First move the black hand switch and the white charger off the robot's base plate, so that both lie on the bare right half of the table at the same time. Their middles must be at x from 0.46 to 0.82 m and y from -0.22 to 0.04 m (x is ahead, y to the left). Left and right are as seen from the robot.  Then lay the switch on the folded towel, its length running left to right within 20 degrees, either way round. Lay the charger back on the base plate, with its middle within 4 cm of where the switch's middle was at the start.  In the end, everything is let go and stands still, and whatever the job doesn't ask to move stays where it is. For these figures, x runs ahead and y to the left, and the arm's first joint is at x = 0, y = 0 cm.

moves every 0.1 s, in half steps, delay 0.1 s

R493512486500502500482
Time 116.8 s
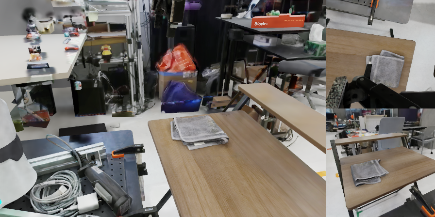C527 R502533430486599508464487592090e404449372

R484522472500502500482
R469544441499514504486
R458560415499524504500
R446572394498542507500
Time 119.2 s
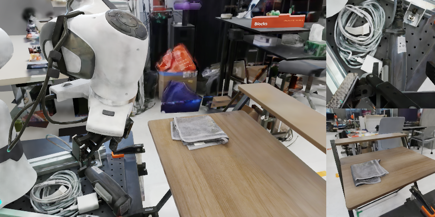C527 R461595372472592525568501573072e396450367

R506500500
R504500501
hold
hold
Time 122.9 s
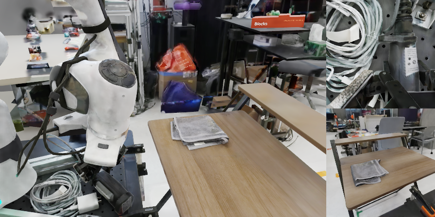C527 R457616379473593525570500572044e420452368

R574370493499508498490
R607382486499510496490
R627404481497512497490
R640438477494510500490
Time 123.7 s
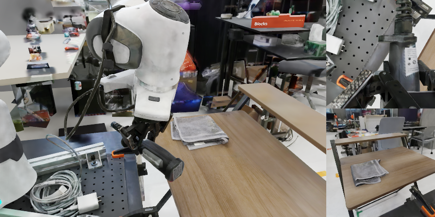C527 R493592378483595525574495567044e416451367

R665518470493508509490
R667516469492508507490
R667514467492510507490
R667516467492510507490
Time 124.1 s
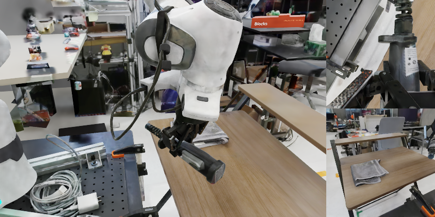C527 R514593377485596524576496565044e431455367

R666520465492510507490
R661540465491508505490
R658560466491508505490
R633598468491508505490
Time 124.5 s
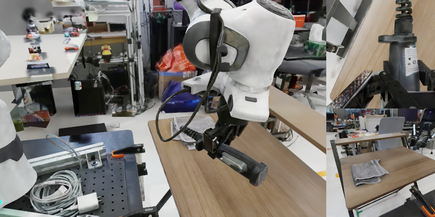C527 R537594375488597522579496561044e447464368

R610630470492508507490
R573644472492508507490
R550646474493506505490
R533620478495504504490
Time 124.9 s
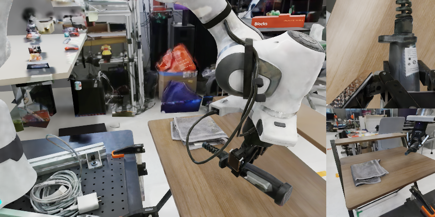C527 R551610373487597521580498560044e461477368

R521590482497504503490
R518558485
R514536487
R513522489
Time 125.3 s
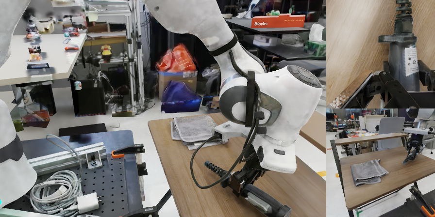C527 R553623372486597519581500559044e469486368

R509516490
R507512491
R505512490
R505512490
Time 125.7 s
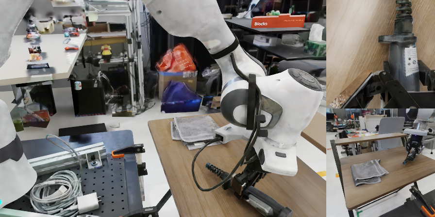C527 R554625372486597519581500559044e469487368

R503512490
R504510492
R502508495
R502504499
hold
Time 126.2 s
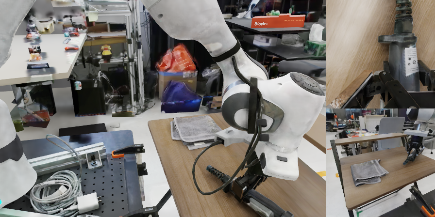C527 R554626370486597519581500558044e470488367

R501498504
R499496503
hold
hold
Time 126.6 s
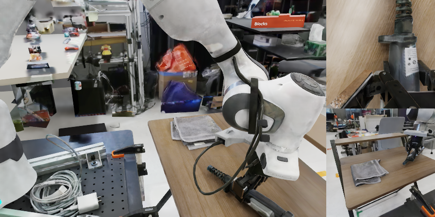C527 R555626371486597519581500558044e470489367

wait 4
R496498499498500501524
R496498501498500501524
R496498501498500501524
R496498499498500501516
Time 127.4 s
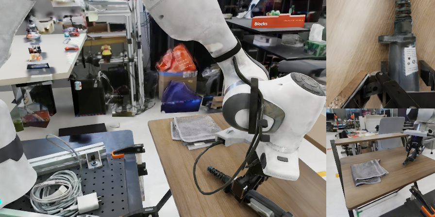C527 R555626371487597519582500558056e470488367

R497480497498498501507
R496460495
R495418491499496503500
R490382484499494503500
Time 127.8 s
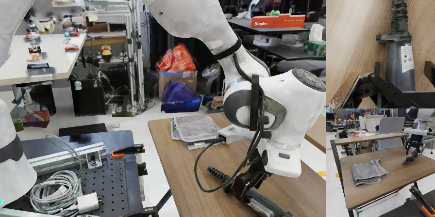C527 R556623371487597520582499558069e469487367

R465360478499480504500
R440352472498468505500
R393378474498452505500
R359406477500444506500
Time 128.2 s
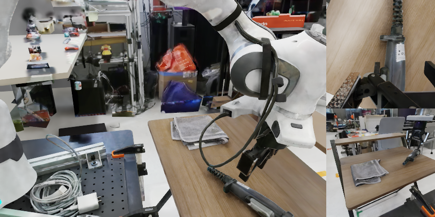C527 R554604369485597518576500565069e462477367

R331448483500438506500
R317474486500436506500
R309492488502434506500
R311498494502432506500
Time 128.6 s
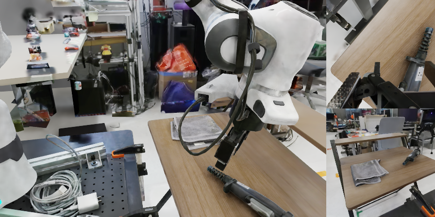C527 R534595367477596513555502583069e449465367

R317498496503432501500
R323496496502432499500
R325494496502434499500
R327494495503434497500
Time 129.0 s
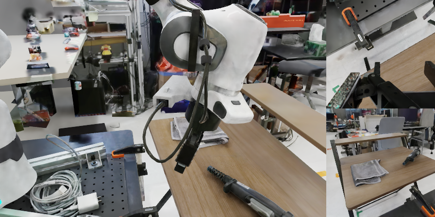C527 R508595366469595506526503596069e435457367

R329496496503434497500
R331500495503432497500
R335514494503434497500
R339528495505434496500
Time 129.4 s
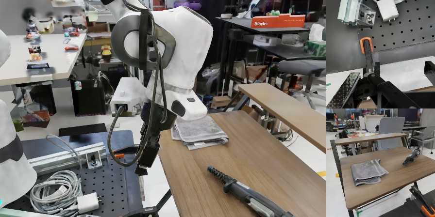C527 R483596365465594497495502600069e419452367

R365550494505446496500
R389566492504456494500
R428566493504472494500
R458560494502482495500
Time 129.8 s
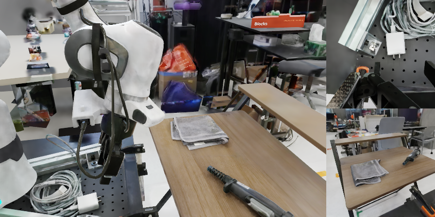C527 R462603364467594489471501596069e408450367

R485538495503488497500
R502524493503492497500
R511512494503496497500
R513508493
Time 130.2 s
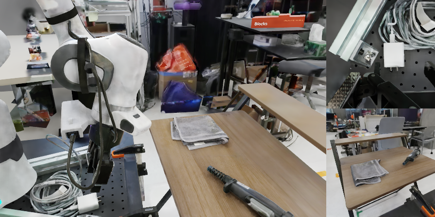C527 R457608365468594488467500594069e410450367

R510506492
R510506492
R508506493
R504504494
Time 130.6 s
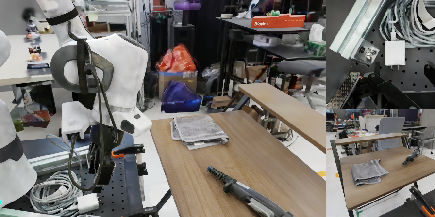C527 R458608364469594489466500594069e410450367

R503504497
hold
hold
hold
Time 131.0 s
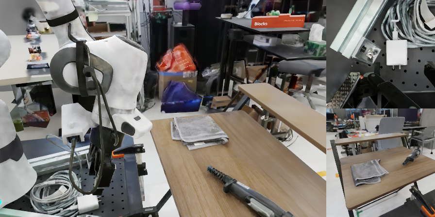C527 R458609364469595489466500594069e411450367

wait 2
R499516498
R497532497
R487558494
R478576493
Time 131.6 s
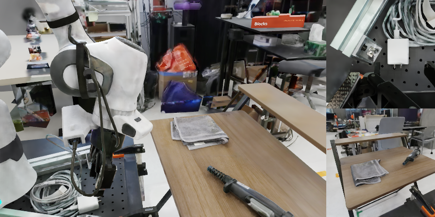C527 R459611363470595489464500593069e414451367

R475576494
R473570497
R481548500
R490526501
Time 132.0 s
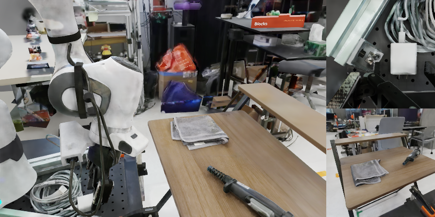C527 R456621362470595489464499593069e426453366

R498510501
hold
hold
hold
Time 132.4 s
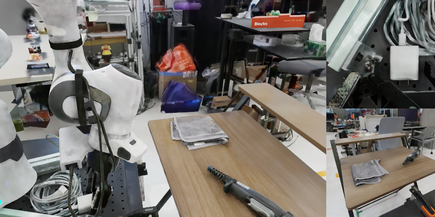C527 R455623362469594489464499593069e430455365

hold
hold
hold
hold
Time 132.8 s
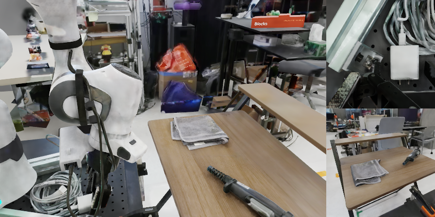C527 R455623362469594489466500594069e430455365

hold
R501498502499500498460
R501498502499500498460
R498498501500500500460
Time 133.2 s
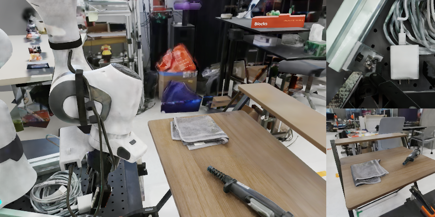C527 R456623362469595489466500594060e430455365

R498498501502500499460
R498498501502500499460
R498498501502500499461
R501486502502500499461
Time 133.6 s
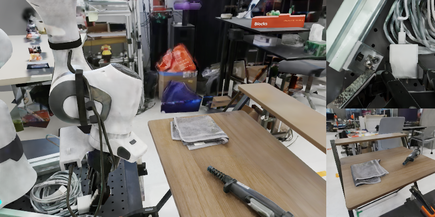C527 R456623362470595489466500594039e430455365

R503474503502500499461
R510444503
R514420504
R540394505501514502490
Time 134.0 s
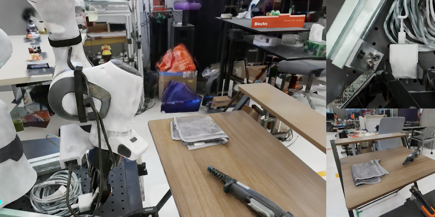C527 R457620362470595490467500594039e426454366

R566376507501526502490
R600386507501544502490
R622404510501554502490
R636438512501564504490
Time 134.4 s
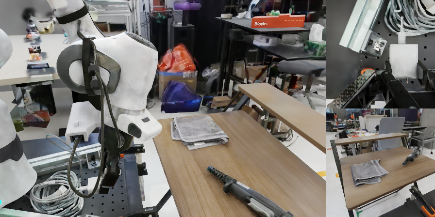C527 R469603361471596495485501599039e413450366

R644468511502568506490
R649494507503570509490
R652510504504572511490
R656522503504572511490
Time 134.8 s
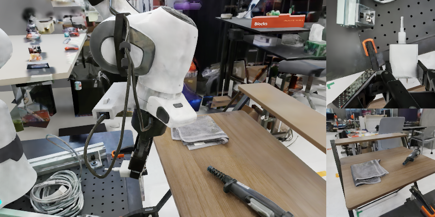C527 R487596362474596504515500599039e417451366

R658526504504572511490
R657540507504572511490
R656550509505572513490
R639582511505570513490
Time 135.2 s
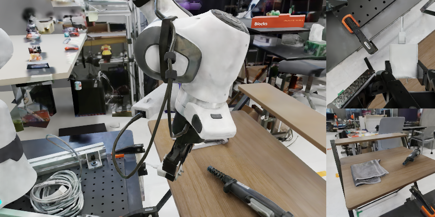C527 R509598361477596515549498587039e434457365

R622610510504570511490
R587632512504554511490
R561642511503540508490
R538624512503524508490
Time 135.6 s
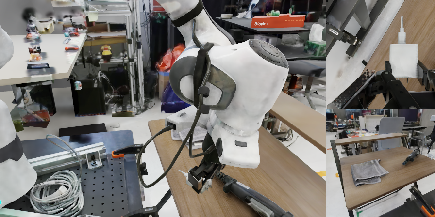C527 R524609360481595523574499567039e449466363

R526600514502514506490
R520568516501508504490
R519548517
R515532520
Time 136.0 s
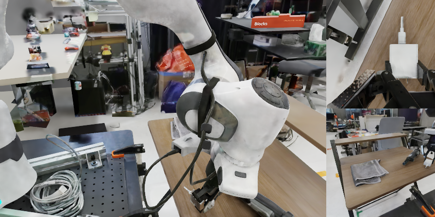C527 R526623359481595524579501562039e459474362

R512526521
R510522522
R510520522
R510520522
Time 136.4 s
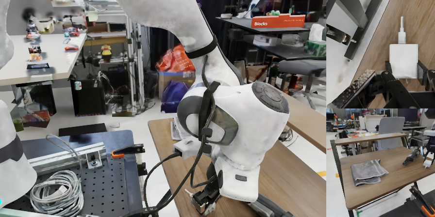C527 R527624359481595524579500561039e460475362

R510520522
R507518519
R505514513
R504508505
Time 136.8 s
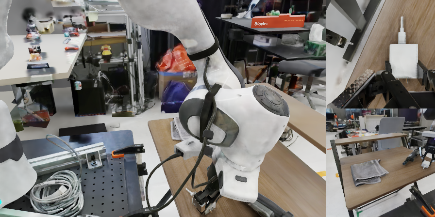C527 R528626362481595525579500561039e461476362

hold
hold
hold
R496498501
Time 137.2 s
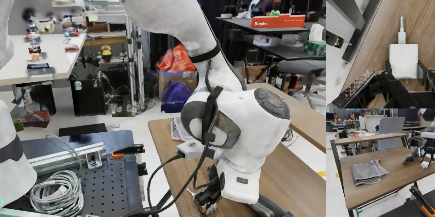C527 R528627362481595525580500561039e462477363

R496498499
R496498499
R496498499
R495498498
R495498498
R495498498
R496498499
R496498499
R496498501
R496496501
R496496501503500501524
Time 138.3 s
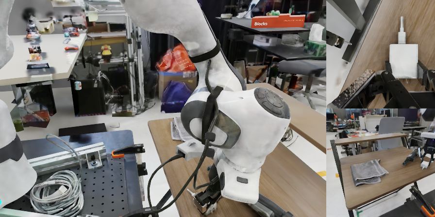C527 R528627362481595525580500561039e462477363

R496496501503500501524
R496496501502500499524
R497496499500498500516
R501476496500498500507
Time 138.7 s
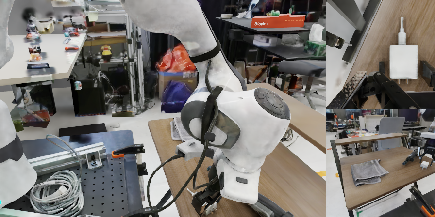C527 R528627362480595525580500560060e462477363

R504456492
R512418487497498499509
R520386485494500496509
R548372492486500490506
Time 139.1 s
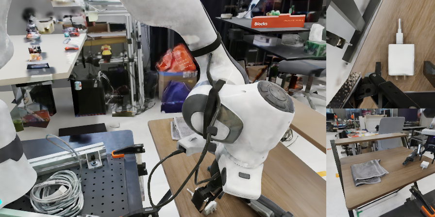C527 R529621362481595526580500560069e459475363

R569370503478502486500
R598408527473504484500
R620448545471504483500
R621502549471504485500
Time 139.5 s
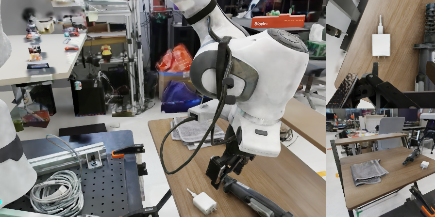C527 R539603363489598518581498559073e453468366

R618542541471504485500
R589570520479502488500
R564582501485502493500
R544564487490500495500
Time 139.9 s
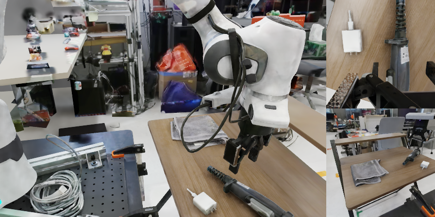C527 R551604372495599509582499558073e456471372

R533542480490500497500
R530520483492500496500
R528510490494500496500
R525508493494500496500
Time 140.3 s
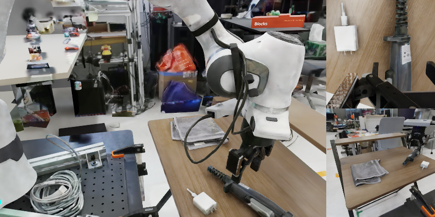C527 R553610370495600507582500557073e460475373

R523510494494500496500
R520512495
R514512497
R508510499
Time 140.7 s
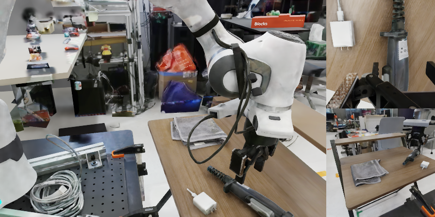C527 R555610370497600505582500557073e461476373

R504504499
hold
R498496501
R497494499
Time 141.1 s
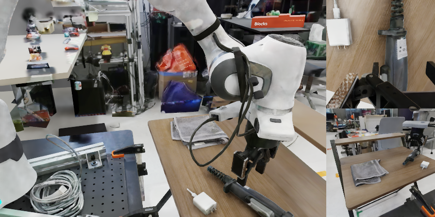C527 R556611370497600504582500557073e462477373

R496496499
R496496499
R496496499
R496496499
R496496501
R496496501
R496516501
R494536500501498502500
R494566502
R496594501
R499598504
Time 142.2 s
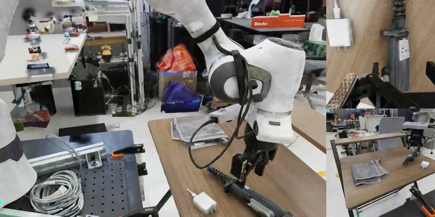C527 R555614369496600504582501557073e463478374

R501590508
R506562511
R512534511506498498500
R514516510506498498500
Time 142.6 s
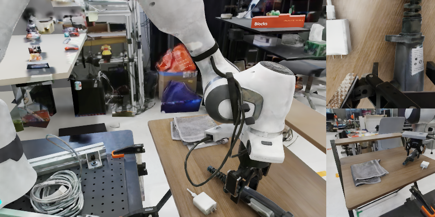C527 R553625369495600502582503558073e467483374

R514508510506498498500
R512508511506498498500
R510510509506498498500
R507510508506498498500
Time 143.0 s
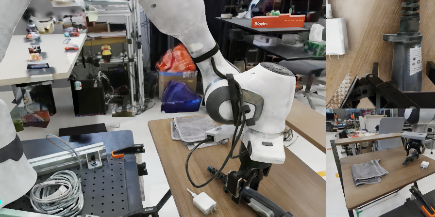C527 R554626369496600502582502558073e467484374

R506510504
R504508501
R504504499
hold
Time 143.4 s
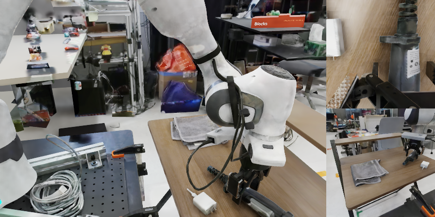C527 R555627370497600504581500558073e468485374

hold
hold
hold
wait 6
R497498499500500500460
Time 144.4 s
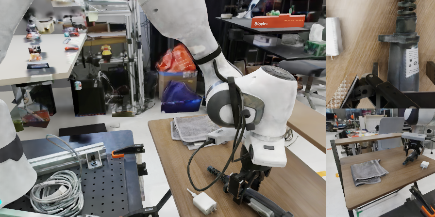C527 R556627370497600505581500558073e468485374

R497498499500500500460
R497498499500500500460
R498498501500500500460
R498498501500500500460
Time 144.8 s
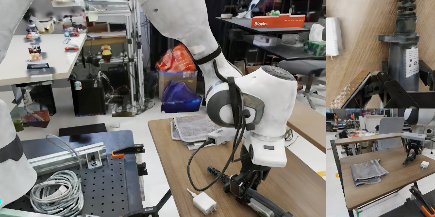C527 R556627370497600505581500558047e468485374

R497498499500500500460
R497484499500500500460
R498472501500500500460
R496440501
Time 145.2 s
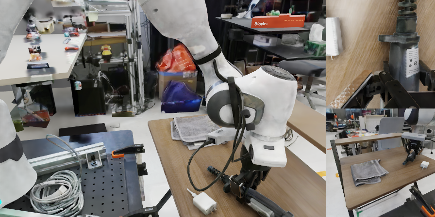C527 R556627370497600505581500558045e468485374

R495410504
R486378528499506503490
R474356553499510503490
R460370592497516503490
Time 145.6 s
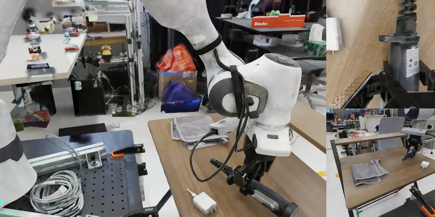C527 R557616373498600506582498557045e464480375

R449392620497520503490
R440430637496524506490
R437460641496526506490
R439480636493526505490
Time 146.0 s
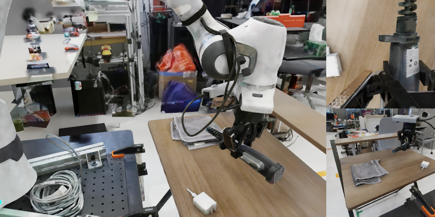C527 R552604394499600508587498549045e456472381

R445488634493528505490
R453488631494528502490
R459486633494528500490
R462484634495528498490
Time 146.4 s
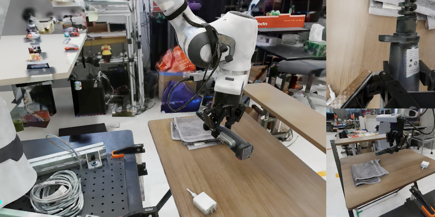C527 R545604414496600507592500539045e453471388

R465486635495528498490
R468490638495528498490
R470494640495528498490
R477514639495526498490
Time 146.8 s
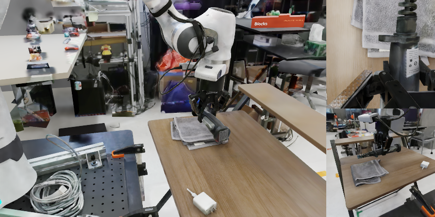C527 R537603439497600507597501525045e449471397

R482534638494526496490
R494566610494520496490
R504590583495516498490
R514588546495510498490
